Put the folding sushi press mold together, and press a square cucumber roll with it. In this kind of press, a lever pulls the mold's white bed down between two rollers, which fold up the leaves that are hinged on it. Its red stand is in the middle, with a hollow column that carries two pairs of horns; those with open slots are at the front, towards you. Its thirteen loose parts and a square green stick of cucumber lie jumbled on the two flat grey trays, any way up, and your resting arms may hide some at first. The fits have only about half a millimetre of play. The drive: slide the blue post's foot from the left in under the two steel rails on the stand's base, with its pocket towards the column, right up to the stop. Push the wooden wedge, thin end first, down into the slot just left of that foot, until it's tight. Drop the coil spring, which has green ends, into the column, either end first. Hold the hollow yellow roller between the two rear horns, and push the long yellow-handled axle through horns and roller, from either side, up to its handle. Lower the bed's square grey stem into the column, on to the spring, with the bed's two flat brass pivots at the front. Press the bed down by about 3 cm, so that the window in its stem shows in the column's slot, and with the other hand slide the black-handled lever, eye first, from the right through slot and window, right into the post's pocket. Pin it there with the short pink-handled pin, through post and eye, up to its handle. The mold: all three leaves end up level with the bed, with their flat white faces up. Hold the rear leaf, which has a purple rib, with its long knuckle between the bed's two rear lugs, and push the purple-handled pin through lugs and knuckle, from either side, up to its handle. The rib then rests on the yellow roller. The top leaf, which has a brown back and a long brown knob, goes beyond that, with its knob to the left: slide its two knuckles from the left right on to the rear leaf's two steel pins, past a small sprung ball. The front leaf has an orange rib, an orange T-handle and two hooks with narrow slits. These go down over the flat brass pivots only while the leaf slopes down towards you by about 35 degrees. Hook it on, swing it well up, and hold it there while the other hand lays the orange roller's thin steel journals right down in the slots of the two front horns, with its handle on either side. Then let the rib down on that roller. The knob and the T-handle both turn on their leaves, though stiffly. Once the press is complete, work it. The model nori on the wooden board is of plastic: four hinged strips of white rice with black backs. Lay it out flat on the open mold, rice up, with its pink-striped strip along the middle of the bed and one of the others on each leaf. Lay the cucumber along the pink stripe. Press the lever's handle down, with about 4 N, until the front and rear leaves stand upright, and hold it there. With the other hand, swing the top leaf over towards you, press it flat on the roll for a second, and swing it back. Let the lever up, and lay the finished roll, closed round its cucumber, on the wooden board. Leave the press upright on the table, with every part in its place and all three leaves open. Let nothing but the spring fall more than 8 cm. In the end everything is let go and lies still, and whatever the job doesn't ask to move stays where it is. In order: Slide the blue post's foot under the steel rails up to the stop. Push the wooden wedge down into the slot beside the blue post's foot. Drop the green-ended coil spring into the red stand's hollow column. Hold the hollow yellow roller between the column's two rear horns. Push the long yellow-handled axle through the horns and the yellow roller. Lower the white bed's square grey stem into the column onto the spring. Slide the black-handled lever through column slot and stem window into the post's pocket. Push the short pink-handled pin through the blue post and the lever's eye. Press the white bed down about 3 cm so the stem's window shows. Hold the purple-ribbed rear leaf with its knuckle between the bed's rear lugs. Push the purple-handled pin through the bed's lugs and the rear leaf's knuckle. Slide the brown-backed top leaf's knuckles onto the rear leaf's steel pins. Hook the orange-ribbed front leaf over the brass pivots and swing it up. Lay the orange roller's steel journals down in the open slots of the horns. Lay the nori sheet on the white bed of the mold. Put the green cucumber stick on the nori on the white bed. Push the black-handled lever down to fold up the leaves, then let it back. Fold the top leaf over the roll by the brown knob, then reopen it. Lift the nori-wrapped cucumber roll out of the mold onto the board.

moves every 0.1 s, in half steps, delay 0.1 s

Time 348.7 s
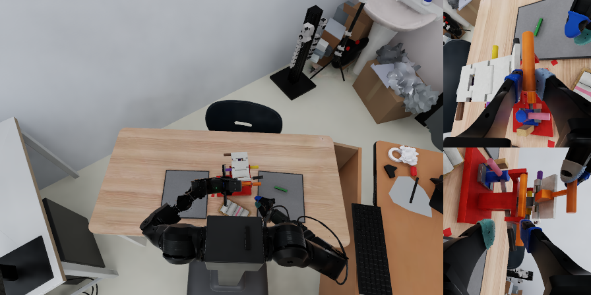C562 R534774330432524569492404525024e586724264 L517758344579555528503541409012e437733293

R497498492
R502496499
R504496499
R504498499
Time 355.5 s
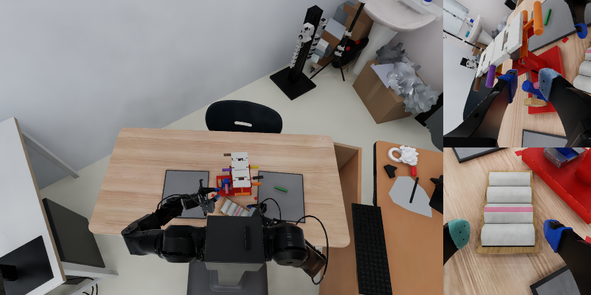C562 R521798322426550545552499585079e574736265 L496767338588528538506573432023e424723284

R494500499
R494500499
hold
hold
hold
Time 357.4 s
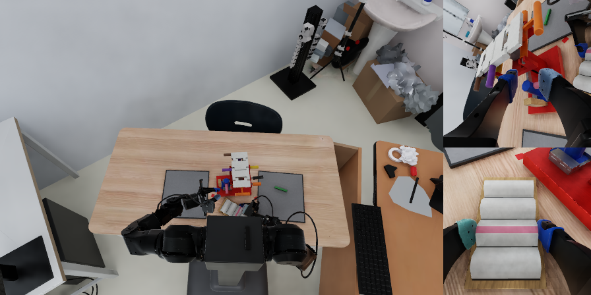C562 R513802326425549545551500586063e567740271 L496767338588528538506573432023e424723284

R502486499
R503472498
R503450498
R504436499
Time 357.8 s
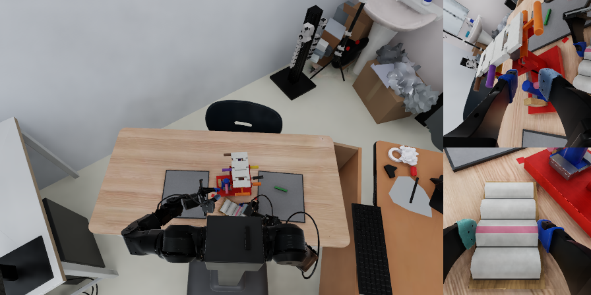C562 R513800326426550544551500586063e569739269 L496767338588528538506573432023e424723284

R500452500
R500478500
R503498498
R504498499
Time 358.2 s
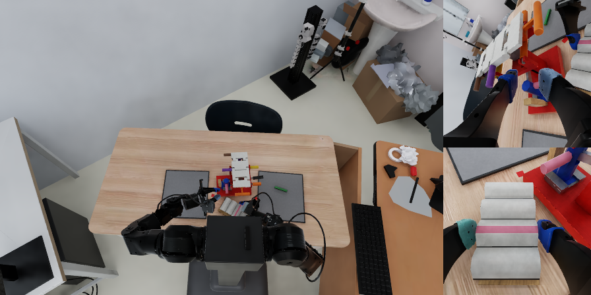C562 R513793326425549545551500586063e572737266 L496767338588528538506573432023e424723284

R504498499
R504498499
hold
hold
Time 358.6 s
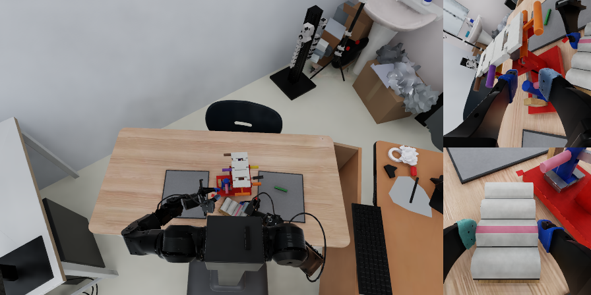C562 R513793326425549545551500586063e573736266 L496767338588528538506573432023e424723284

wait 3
R500464476500506500490
R501428451500510500490
R496404445500516500490
R497396456501522502490
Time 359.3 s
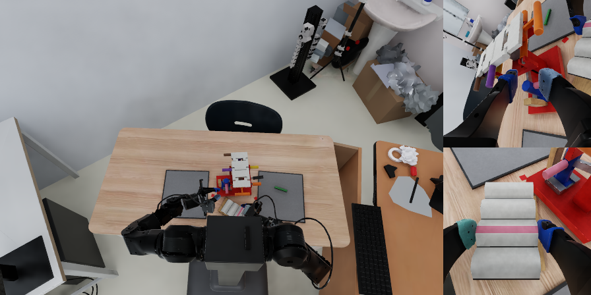C562 R514784320429550548556500583063e576732259 L496767338588528538506573432023e424723284

R497396478502528503490
R499404491501534502490
R501414509501536502490
R501422519499536503490
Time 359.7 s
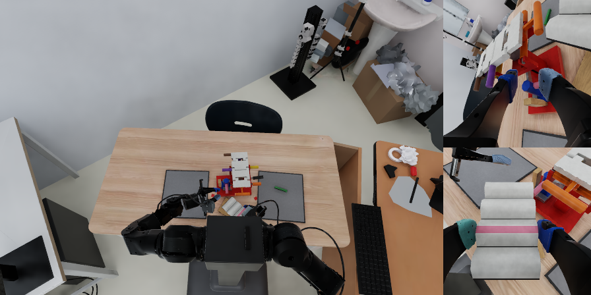C562 R515766316441550563573500569063e579724249 L496767338588528538506573432023e424723284

R502432535502536503490
R500438543502536503490
R502450552501538504490
R500452560503538505490
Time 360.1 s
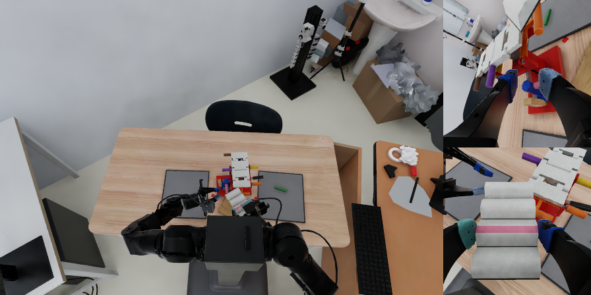C562 R516754323459551575588500548063e573727246 L496767338588528538506573432023e424723284

R503466568502536503490
R503476575502534503490
R500488553501522502490
R499500552499518503490
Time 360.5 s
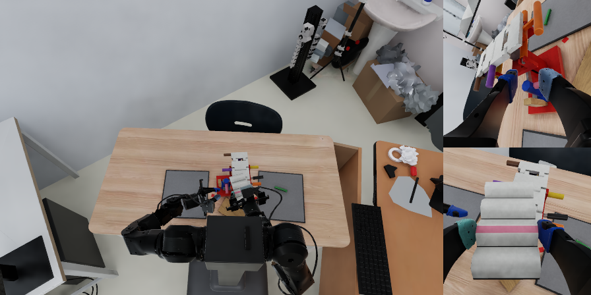C562 R517748336478550584597500525063e559738252 L496767338588528538506573432023e424723284

R502508564500520500490
R506508573502524499490
R507520570500520500490
R503528568499514503490
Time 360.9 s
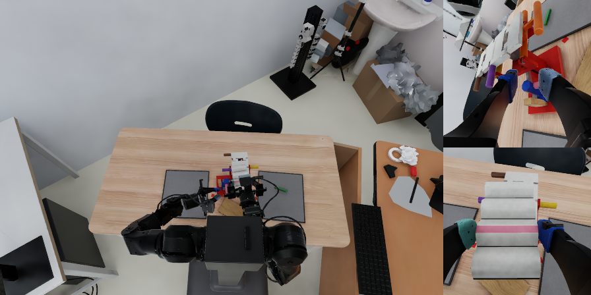C562 R518749348489550586599501512063e551743261 L496767338588528538506573432023e424723284

R503530561500510500490e490508553
R503518537500506500490e502504538
R502516528502504499490
R499520527
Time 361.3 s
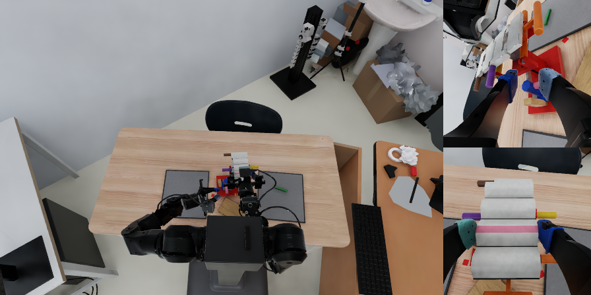C562 R519754357494550586600502506063e548745269 L496767338588528538506573432023e424723284

R501524526499504498490
R499518523
R497508514
R500508507
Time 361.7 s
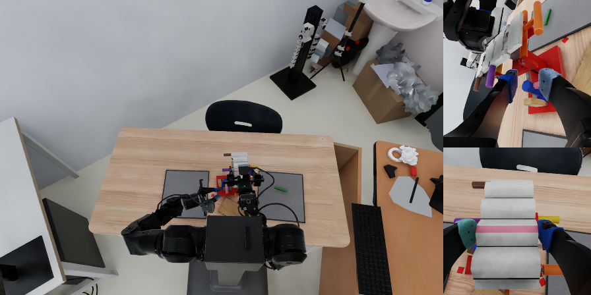C562 R519758361495550586600501505063e547745271 L496767338588528538506573432023e424723284

R501510504
R501516502
R500518500
R501518497497502499490e508500504
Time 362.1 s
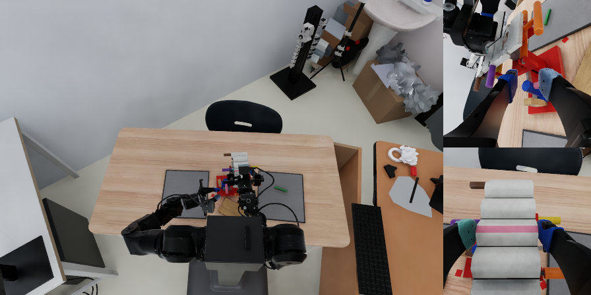C562 R519760362496549587600501505063e547745271 L496767338588528538506573432023e424723284

R501516497e508500504
R497510499
R497502502
hold
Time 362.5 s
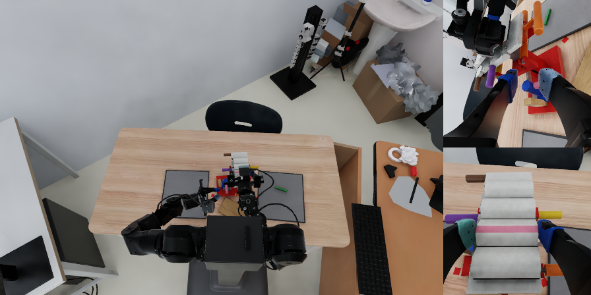C562 R519762361496550586600501503063e548745271 L496767338588528538506573432023e424723284

hold
hold
hold
hold
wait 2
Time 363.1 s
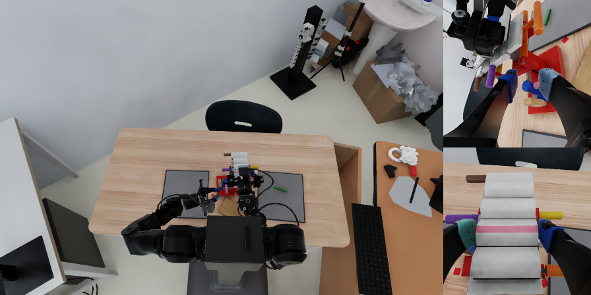C562 R519762361496550586600501504063e548745272 L496767338588528538506573432023e424723284

R497506499
R496512501500498500490
R496512501
R496510501
R495508503502498499490
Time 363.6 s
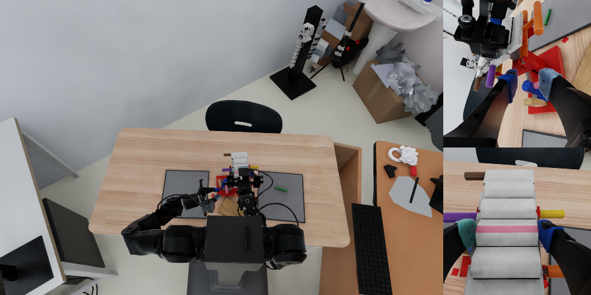C562 R519764362497550586600501504063e548745272 L496767338588528538506573432023e424723284

R494506502502498499514
R496502501500500500512
R497500499498500501510
hold
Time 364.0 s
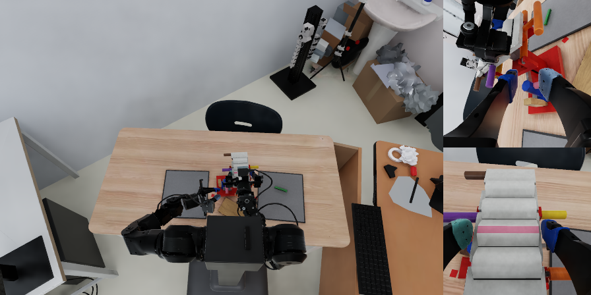C562 R519765362496549587600500504074e548745272 L496767338588528538506573432023e424723284

hold
hold
R502494482 L496498508490502492500
R505486465 L490496517482504484500
R523474455499502498500 L489500522476504480500
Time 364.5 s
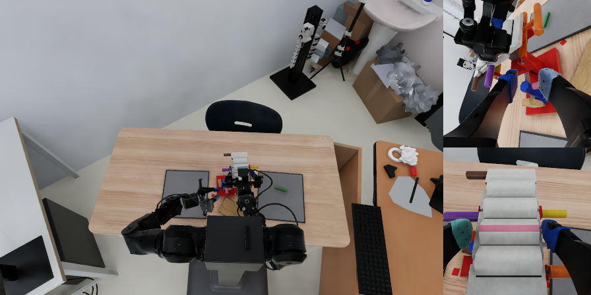C562 R519764361496550587600501504074e549745271 L495767339590526535507570429023e425724284

R543468456 L489504520475504481500
R560470471502506499500 L490504517479504483500
R574482484502508499500e523488463 L490504514483504485500
R570492489500508500500e515490465 L492504510484504487500
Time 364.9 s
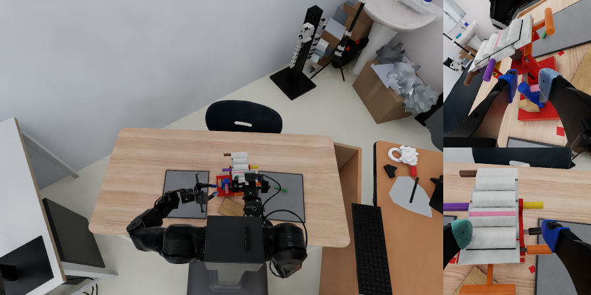C562 R527758354498550587600500502074e554743264 L493767342594519528513556418023e428726288

R571504488500512500500 L493504512482502488500
R576514487502512499500 L492502513482502488500
R573520486499512498500 L493502512484504487500
R570530486498512497500 L496502508490502492500
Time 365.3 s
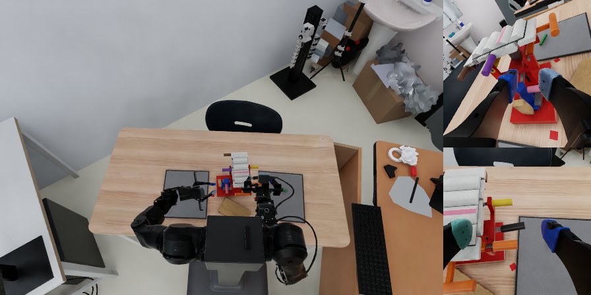C562 R540759352504549587600501494074e557741258 L491767344596513523515544412023e430728291

R568536485498512497500 L499504503
R571546483495514496500
R566550484496514498500
R562554484497514499500
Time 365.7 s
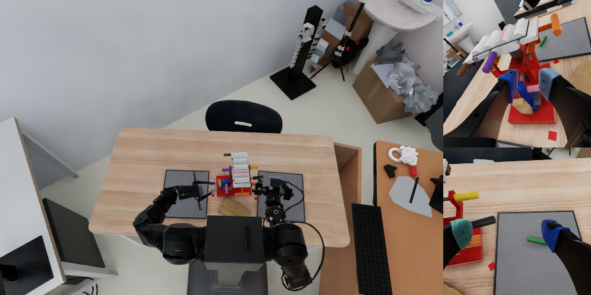C562 R553765350512548587599501486074e560739254 L491767345597512523516542411023e432729293

R556556483497514499500
R550560485497514499500
R546566486497516499500
R540564487497514499500
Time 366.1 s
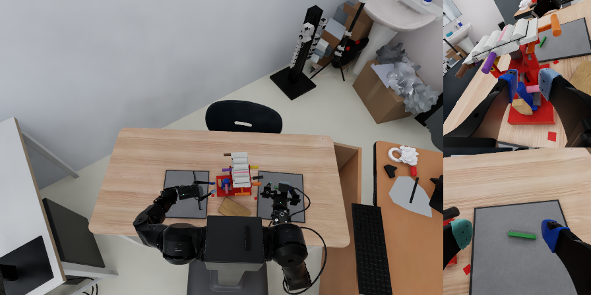C562 R563775348520548585597500477074e559739253 L491768345597512522516542410023e432729293

R525566490498512501500
R514566493498510501500
R506562491497508502500
R503548493498506501500
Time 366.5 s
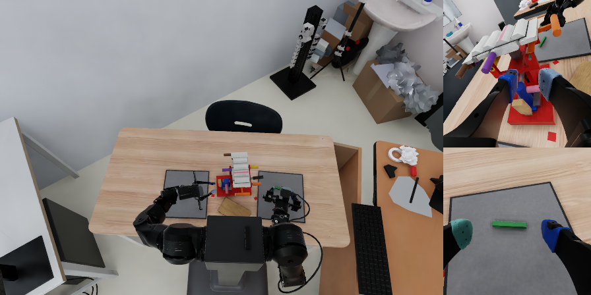C562 R568787346527549583595500469074e556741256 L491768345597512522516542410023e432729293

R500538500
R497532507
R498524508500502500500
R495520506
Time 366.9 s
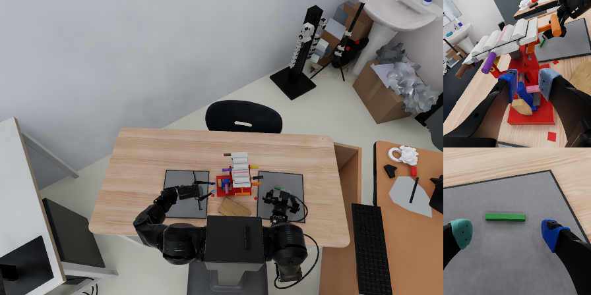C562 R569794347529548583594500467074e554742259 L491768345597512522516541410023e432729293

R495518503
R496516505
R496516505
R495516506
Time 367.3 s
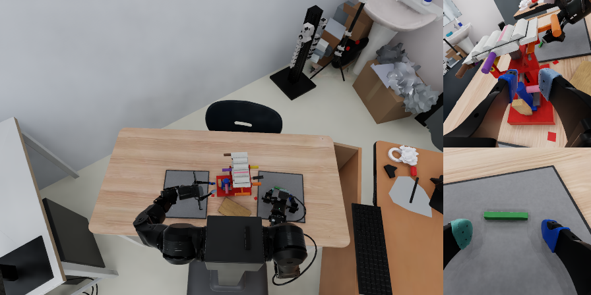C562 R568797348530548582594500466074e553743262 L491768345597512522516541410023e432729293

R495512503
R497506502
hold
hold
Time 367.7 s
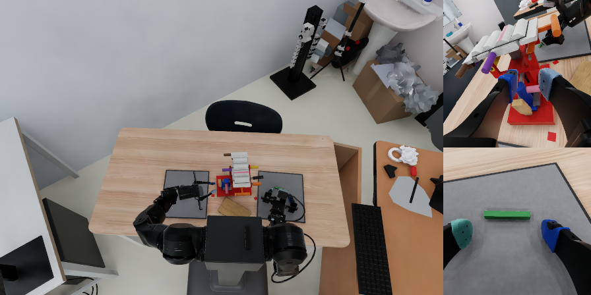C562 R568799349530549582594500466074e552744264 L491768345597512522516541410023e432729293

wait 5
R505510514499506498500
R508520529497510499500
R511518534498508501500
R518514526
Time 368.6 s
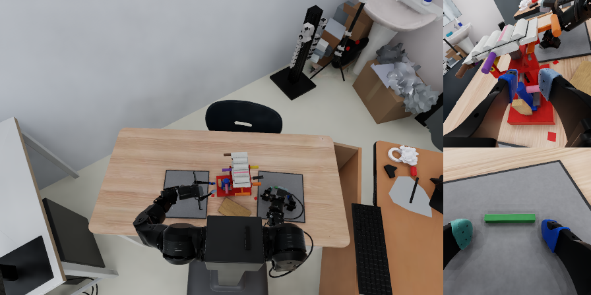C562 R568801352532549581593500463074e551745268 L491768345597512522516541410023e432729293

R517512515
R512510511
R511504505499502498460
R508502502499502498460
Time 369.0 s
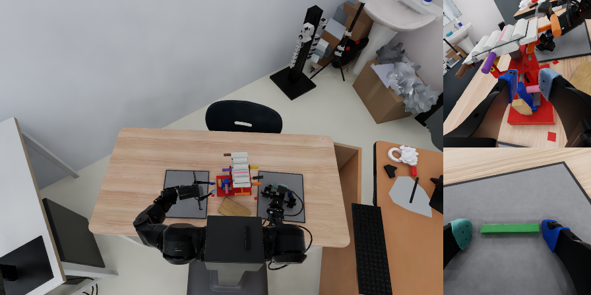C562 R569803356532550581593500463068e551745274 L491768345597512522516541410023e432729293

R506486498499500498460
R505472497499500498460
R507450495502500499460
R509438496e529492461
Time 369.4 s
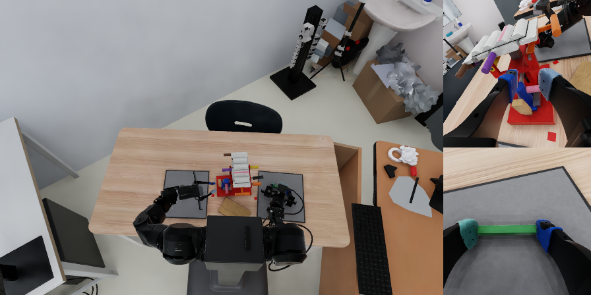C562 R569800356532551580593501463061e551745272 L491768345597512522516541410023e432729293

R509456499e526494478
R503480501
R501500494
R503502493
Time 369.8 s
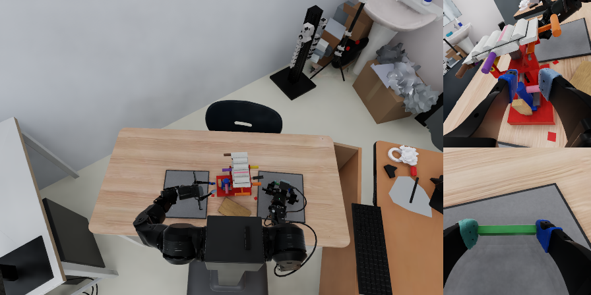C562 R570793356532549581593500463061e555744268 L491768345597512522516541410023e432729293

R502500496
R504502495
hold
hold
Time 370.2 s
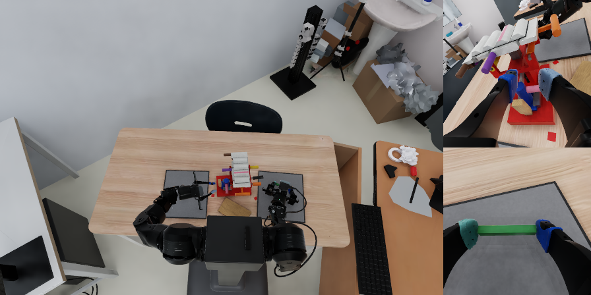C562 R570794356532550581593500463061e555744267 L491768345597512522516541410023e432729293

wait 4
R489460483498488501490
R475422466495474503490
R460398467496470501490
R450396473498470501490
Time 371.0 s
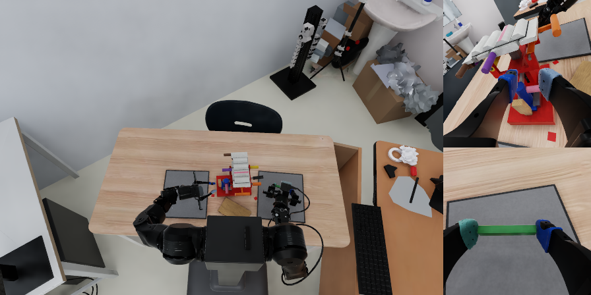C562 R567785351523553581596500472061e560741260 L491768345597512522516541410023e432729293

R434404489500472500490
R424416499499476498490
R420434511501482502490
R429450520504486502490
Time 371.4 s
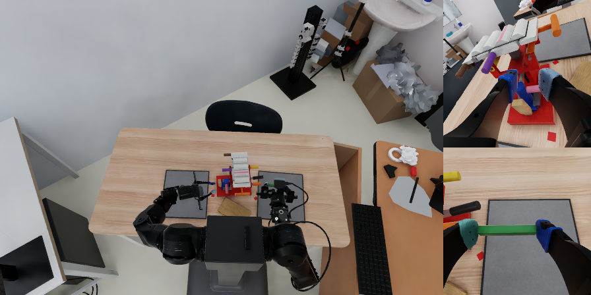C562 R554769348509556582599499490061e566737255 L491768345597512522516541410023e432729293

R433456526503490501490
R455472519503494501490
R453476520504494502490
R444478524501494502490
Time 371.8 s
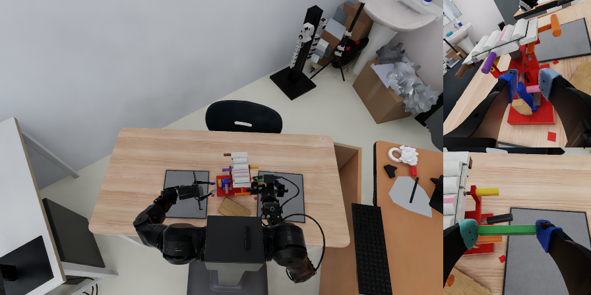C562 R544762351504556583600499496061e563740261 L491768345597512522516541410023e432729293

R428472530502492503490e447524539
R429476531503494501490e439522539
R431484530499496503490
R437488528499496503490
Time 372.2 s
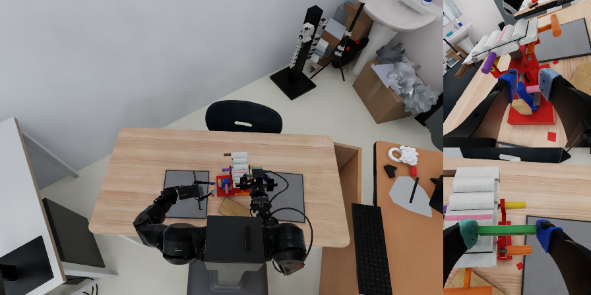C562 R531758356501555583600499500061e556744267 L491768345597512522516541410023e432729293

R460490520
R469498514500496500490
R470500516
R468498517
